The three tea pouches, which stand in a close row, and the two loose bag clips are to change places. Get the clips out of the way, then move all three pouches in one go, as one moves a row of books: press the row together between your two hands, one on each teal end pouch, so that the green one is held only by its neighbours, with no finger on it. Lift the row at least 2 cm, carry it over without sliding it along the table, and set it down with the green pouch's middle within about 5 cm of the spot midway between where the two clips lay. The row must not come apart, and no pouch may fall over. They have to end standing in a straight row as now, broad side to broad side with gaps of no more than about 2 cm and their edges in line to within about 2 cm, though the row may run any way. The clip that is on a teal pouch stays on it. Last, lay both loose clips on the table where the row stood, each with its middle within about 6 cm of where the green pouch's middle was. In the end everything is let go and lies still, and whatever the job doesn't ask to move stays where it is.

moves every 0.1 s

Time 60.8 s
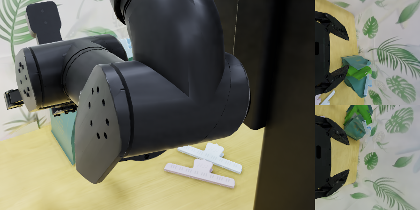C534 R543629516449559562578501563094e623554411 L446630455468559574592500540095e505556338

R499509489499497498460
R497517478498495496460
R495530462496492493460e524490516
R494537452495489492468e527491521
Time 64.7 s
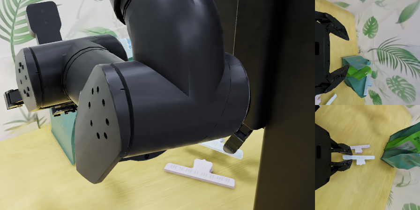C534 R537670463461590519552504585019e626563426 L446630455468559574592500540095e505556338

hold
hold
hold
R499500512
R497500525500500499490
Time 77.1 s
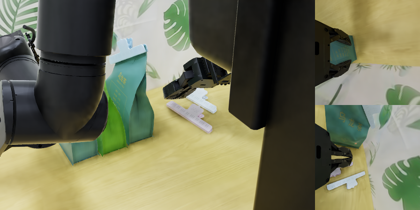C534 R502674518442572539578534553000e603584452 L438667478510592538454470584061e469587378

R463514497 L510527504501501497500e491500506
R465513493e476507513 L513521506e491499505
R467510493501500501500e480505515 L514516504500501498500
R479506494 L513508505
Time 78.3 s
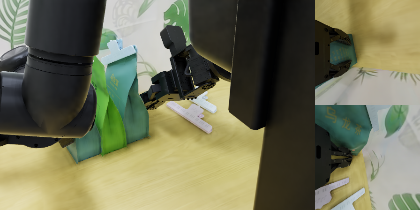C534 R486678514443571542579533552000e591587459 L446675482513591539454471584061e466587381

R483493489e498500509 L520499508
R484494489499497502500 L519499508
R485494489499498502500 L519498507502502498500e499500500
R487495488498498502500 L518498507502502497500e498499499
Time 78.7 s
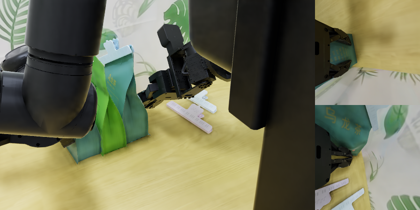C534 R485678515444571542579531552000e591587461 L446676483512592538453471583062e466587381

R487495488498498503500 L519498506502503497500
R487496488498498503500 L518498506502503497500
R487496488498498503500 L518498506502503497500
R487496488498498503500 L518498506502502497500
R488496488498498503500 L518498506502502497500
R488496488498498503500 L518498506502502497500
R488489488498498503500 L518491506502502497500
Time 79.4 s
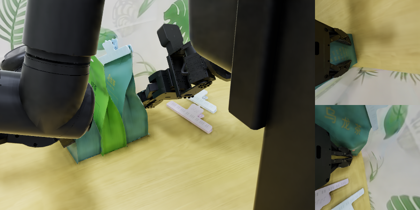C534 R484677515444571542579532552000e592587462 L446675483512591539453471583062e465586380

R488482488498498503500 L518484506501502497500
R489478488498498502500 L517479506501502497500
R489476489498498503500 L514474509503502498500
R487475489499498504500e509497507 L513474510504502498500
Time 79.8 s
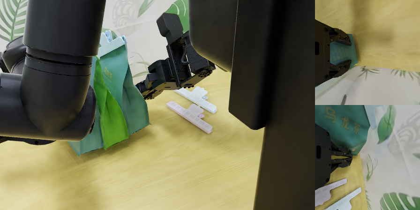C534 R484671515444571542579531552000e594587462 L448670482513592538453472584062e466586379

R488477488498498503500e509497508 L513476509503503498500e497498495
R487484487498496502500 L512484507502502498500e496498497
R487490488499497503500 L513490508503502498500
R489495488499498503500 L515494508503503498500
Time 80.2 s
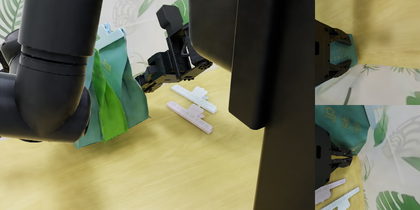C534 R484666515444571543579531552000e597586465 L447665482512592538453472583062e465585377

R489496487498498503500 L514495508502503498500
R489497487498498502500 L514495507502502498500
R489497487498498502500 L514495508502502498500
R489496487498498503500 L514495508502502498500
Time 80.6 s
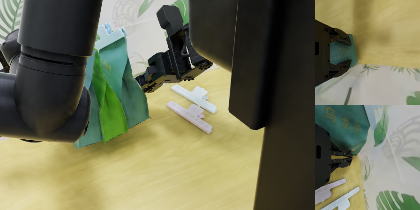C534 R484667515444571543579531552000e597586465 L447665482512592538453472583062e465585377

R489496487498498503500 L514495508502503498500
R489496487498497503500 L514495508503503498500
R489496487498497502500 L514495508503503498500
R489496487498498502500 L514495507502502497500
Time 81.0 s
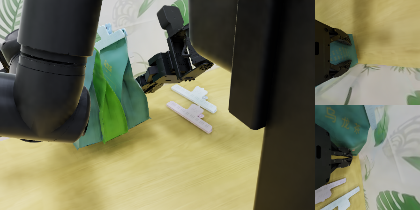C534 R485667515444571542579531553000e598586464 L448665482512592538453471584061e465585377

R497495482498500503500 L522495503502504497500
R506495475498502503500 L528495499502506498500
R522497465498504503500 L541495493502509498500
R532497459498506503500 L550495489502512498500
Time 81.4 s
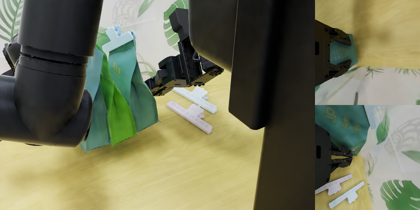C534 R493666509446570547582532547000e604584458 L454665479514592537459471586061e466584374

R540499452497508502500 L558496484502513497500
R543499450497509502500 L561496482502514497500
R544499449497509502500 L563497480501514497500
R544498450498508502500 L564496480501513496500
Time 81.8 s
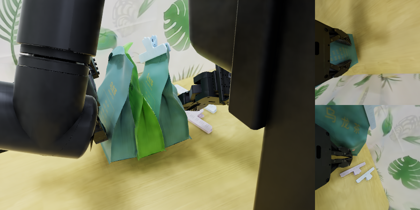C534 R514666495454570555588532534000e617577444 L471665471519592535472471592061e469582366

R543498451498507502500 L565496479502512496500
R542498451497506502500 L565496477501512496500
R541498451498506502500e516472462 L565496476501511496500
R541498453498506501500e512472461 L566495476501511496500e522494483
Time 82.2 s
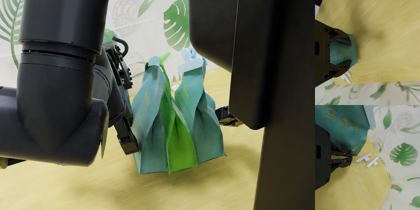C534 R532666482459570559591533525000e625568433 L487665464523592532483471594061e472580360

R531510462498505501500 L557505481501509496500e520497490
R519519473499502502500 L547515487501506495500
R503519484 L532516493501504496500
R494515492 L524513498501503496500
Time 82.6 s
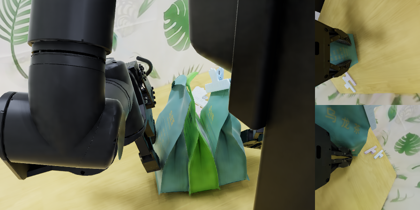C534 R546674472463571560593532518000e624564425 L499672457526592530490472595061e477579358

R488510498 L518509503501502496500
R487508499 L517506504501502496500
R487503499 L519502503501502496500
R485498499 L520499501501502496500
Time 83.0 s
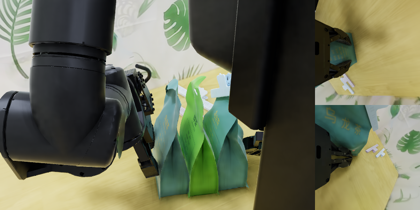C534 R547678472464571560593532518000e622566425 L499676458526592531489471595062e477580360

R491497499500499503500 L515497499501502496500
R497498500500499503500 L508496499501502497500
R503498500e506499507 L502496498
R508499500e508498507 L495498498
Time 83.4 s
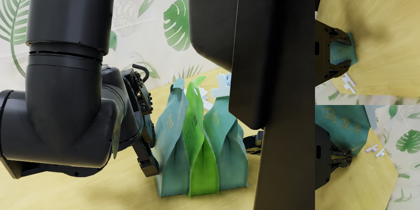C534 R547677472462570560592534518000e623566426 L499675458528591531490470595062e475580359

R512502500 L489499497500500500500
R515503500 L485500498
R511502499 L491500499
R505502499 L496500499
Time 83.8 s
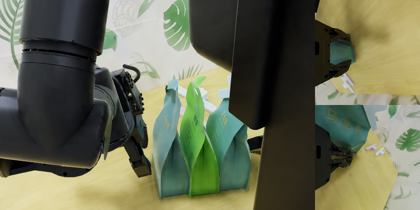C534 R551678473461570560592535519000e625565427 L495674458528591531490470595061e473579359

R502501499
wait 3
R508492500505497498500 L497499498501499502500
R514483501511495496500 L493497496502499504500
R525476506517493494500 L489496493504498505500
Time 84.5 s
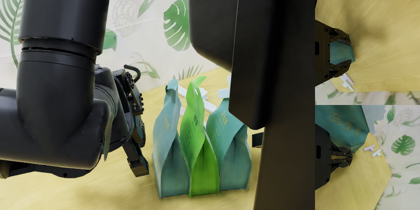C534 R554672474460563566591529528000e626564426 L493673457524591534490467594061e474578356

R529470512521491493500 L486494492505497507500
R525480526523491491500 L483493488505496508500
R517491539524491491500 L482491488507496509500
R502501554523491491500 L479491487507496510500
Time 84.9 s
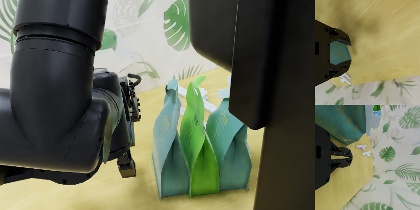C534 R562665485455543578588506547000e625566429 L485670454510589544490457590061e475572349

R492508561521492489500 L481491486507496509500
R477507564514496486540 L483492488506496508500
R467506563508500484540 L485494488505496507500
R455495558507500485539 L489495491504497505500
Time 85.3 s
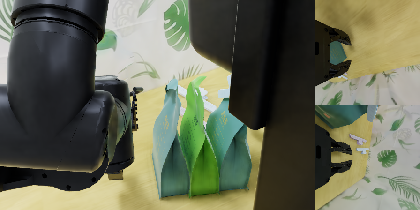C534 R553670508460540582583478551031e619574437 L478666451497585553491447585061e477567343

R451495554505500485520 L492497491503498504500
R448493548494499490508 L495499496
R448493544484498495500 L499501497
R453489541480498498500
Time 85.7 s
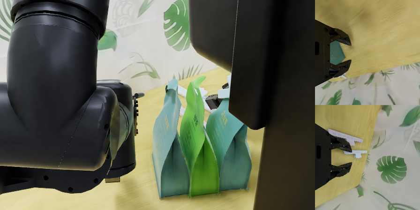C534 R534672524466559573577473558044e614578445 L476665449494584554491445583061e477565341

R457489540478498498500
R457488540477498499500
R457486543478498499500
R463486539484499500500
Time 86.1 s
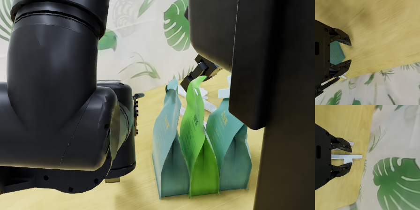C534 R520672534468583546574492567044e603584461 L476666449494584554491445583061e477565341

R470487534488499500500
R484494517493499500500
R492493514
R499499502
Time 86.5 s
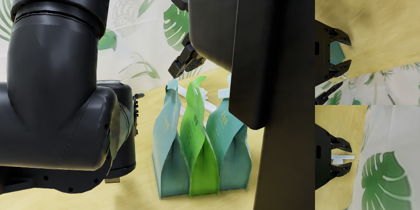C534 R514670540468587538574498568044e595585471 L476666449494584554491445583061e477565341

hold
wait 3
R499508501
R500518500
R501523498
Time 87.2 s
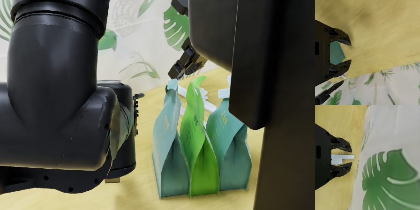C534 R514674541467586539574498567044e595585471 L476666449494584554491445583061e477565341

R501522497
R500517499
R500514498
R499507499500500499460
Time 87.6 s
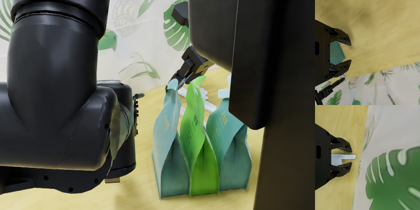C534 R514680541468586538574498567040e593585472 L476666449494584554491445583061e477565341

R499503498500500499460
R499501499500500500465e502499504
R500502499500500500484e503498504
R502503498500499499483
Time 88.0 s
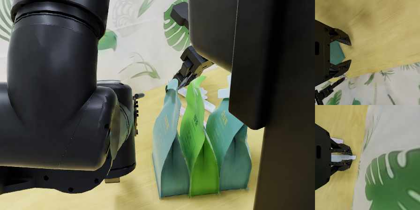C534 R513680541468586539574497567018e593585472 L476666449494584554491445583061e477565341

R502502498500500499483
R501491498
R501481498
R499473502
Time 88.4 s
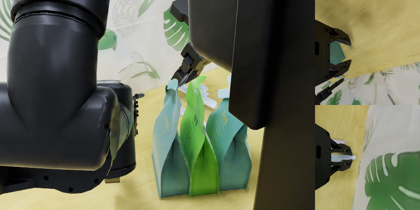C534 R514675540469587538574497567018e594585472 L476666449494584554491445583061e477565341

R500472503
R499483502
R499493503
hold
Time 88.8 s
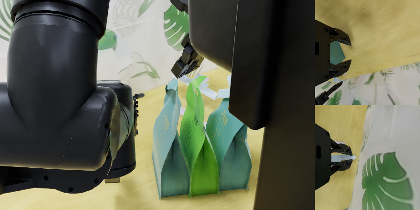C534 R514670540469587539574497567018e595585472 L476666449494584554491445583061e477565341

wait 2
R491499490500495500490
R482499479499490499490
R468499462498483497490
R459498455498478496490
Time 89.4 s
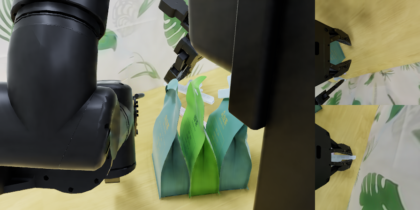C534 R508671531466588532564496576018e595585473 L476666449494584554491445583061e477565341

R452497452497476497490
R451496455498476497490
R447496461499475498490
R443497465499473500490
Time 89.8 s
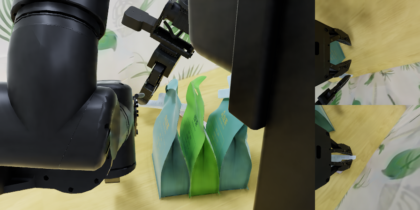C534 R487671508461591513529499596018e583583483 L476666449494584554491445583061e477565341

R443496476501473503490
R444496483503473506490
R446500487503472506490
R447503486502472505490
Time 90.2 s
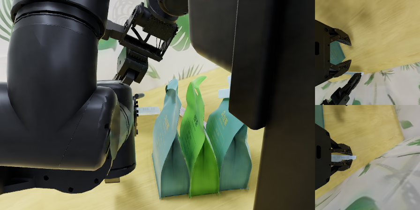C534 R467671499453588497494500600018e571579493 L476666449494584554491445583061e477565341

R457513492502480503490
R468524495502487502490
R485524497501494501490
R496517499
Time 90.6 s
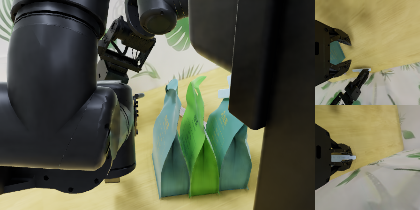C534 R454679495451586489474498596018e556575492 L476666449494584554491445583061e477565341

R499508500501499500528
R500503499500499499528
R500501499500500500525
R500500501501500500511
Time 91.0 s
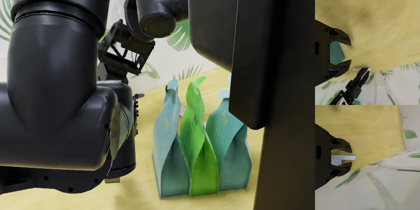C534 R454680495451586489473497596043e555575492 L476666449494584554491445583061e477565341

hold
hold
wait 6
R502486501500502500500
R504472502499505500500
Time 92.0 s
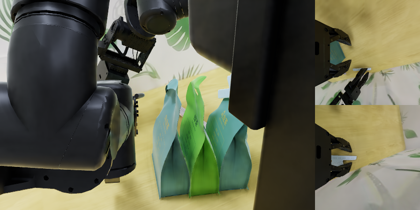C534 R455677496452587490475497597044e558576492 L476666449494584554491445583061e477565341

R517469506499514501500
R534474511499523500500
R547489510497527499500
R549497510497527500500
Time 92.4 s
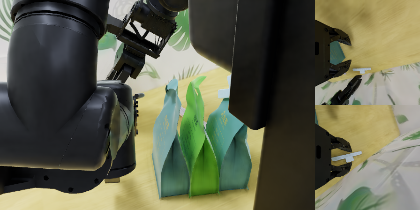C534 R468667502451587507508497600044e573581489 L476666449494584554491445583061e477565341

R553504510496527499500
R554505511496528498500
R554505515496528498500
R554506516496528499500
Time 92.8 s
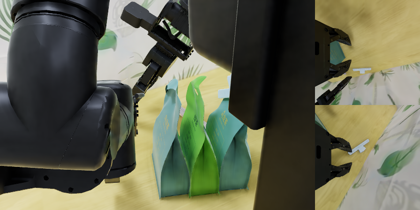C534 R486668509457588521541499591044e586585477 L476666449494584554491445583061e477565341

R554506519497528498500
R553506519496527498500e517502471
R541505515497522499500e513500481
R533504515499517499500
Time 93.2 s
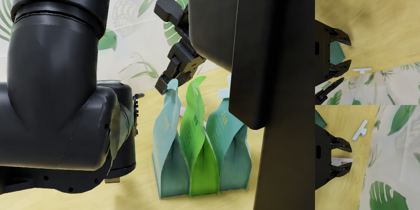C534 R506669519469590532571499570044e593586466 L476666449494584554491445583061e477565341

R517503505499509500500
R505502500499503500500
hold
hold
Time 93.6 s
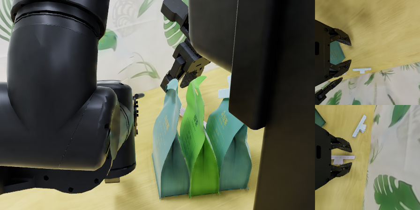C534 R510670520472590533576500565044e594587463 L476666449494584554491445583061e477565341

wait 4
R500509499
R501518498
R501522496
R502521498
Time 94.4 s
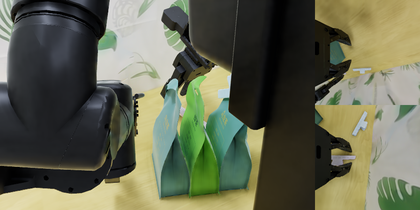C534 R510676520472590533577500564044e594587463 L476666449494584554491445583061e477565341

R501516499e503498510
R501512499e504498511
R502507501500499499460
R500502500500499500460
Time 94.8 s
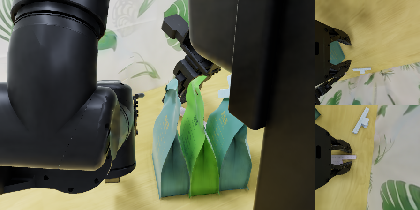C534 R510680520472590533577500564027e594586466 L476666449494584554491445583061e477565341

R499500500500499500465
R500500500500499500483
R500500500500499500482
R500501499500500500482
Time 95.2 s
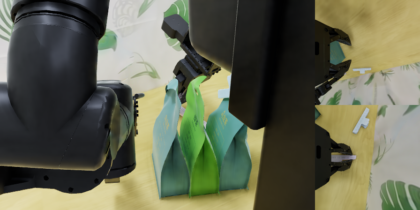C534 R510680520472590533576500565019e594586467 L476666449494584554491445583061e477565341

R500490499
R500479499
R499473501
R501474502
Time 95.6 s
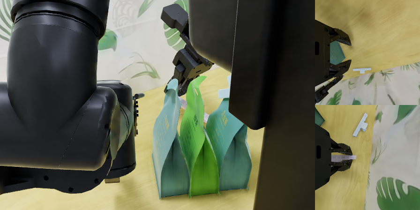C534 R510672519472590532576500565019e596586466 L476666449494584554491445583061e477565341

R501485501
R501495501
R502501499
hold
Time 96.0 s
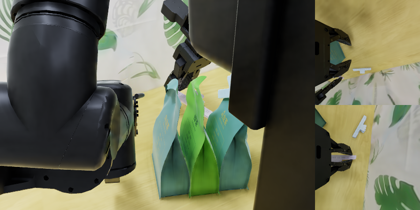C534 R510670520472590533576500565019e596586466 L476666449494584554491445583061e477565341

hold
R489500494500494500490
R477500488500489500490
R459499481500481500490
R448499476500475500490
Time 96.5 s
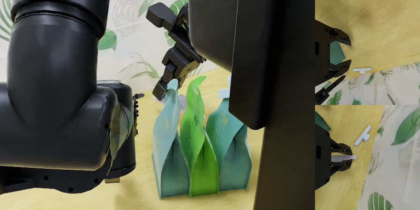C534 R499671512466591525562501579019e591586471 L476666449494584554491445583061e477565341

R442497474501473500490
R443496472501473499490
R448496471501473500490
R454496474501473501490
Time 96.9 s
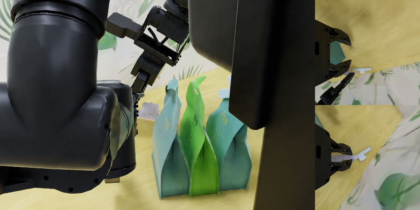C534 R478671498459591509527502596019e578583483 L476666449494584554491445583061e477565341

R462498476502473501490
R464497477502473501490
R467501475502473501490
R466504476503473501490
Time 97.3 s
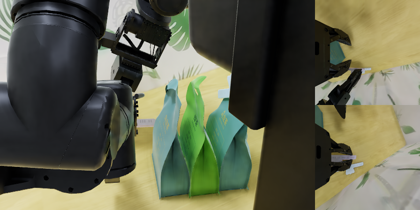C534 R466671487457590495493502600019e567579492 L476666449494584554491445583061e477565341

R474515481502480500490
R480523488502488500490
R492522495501495500490
R498515498
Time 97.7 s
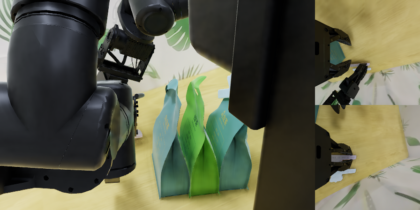C534 R458678480458590488473501596019e556576492 L476666449494584554491445583061e477565341

R500508501501500499527
R501504498500500499527
R499500497500499500524
R501501499500499500511
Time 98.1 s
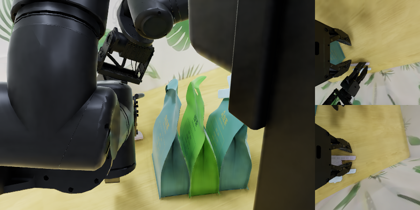C534 R458680481458590488473500596043e555576491 L476666449494584554491445583061e477565341

hold
hold
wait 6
R500490501
R500479501
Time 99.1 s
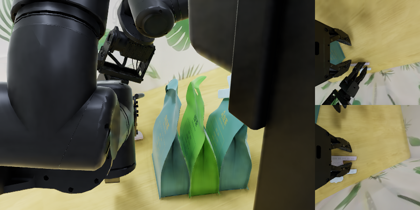C534 R459678480459590488472500596045e556576492 L476666449494584554491445583061e477565341

R501466504
R504459507
R509460513
R513462517
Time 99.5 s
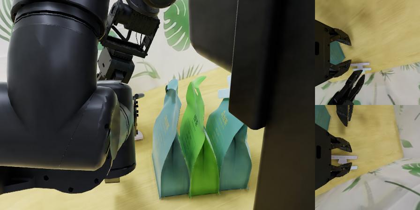C534 R463664483459590487472501596045e562573498 L476666449494584554491445583061e477565341

R514470517
R512476515
R506487508
R501495504
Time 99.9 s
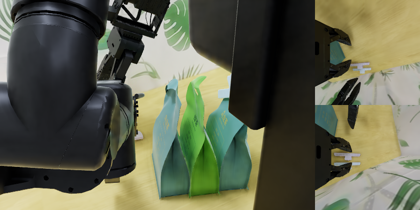C534 R466656488459590488473500596045e567571503 L476666449494584554491445583061e477565341

hold
hold
hold
hold
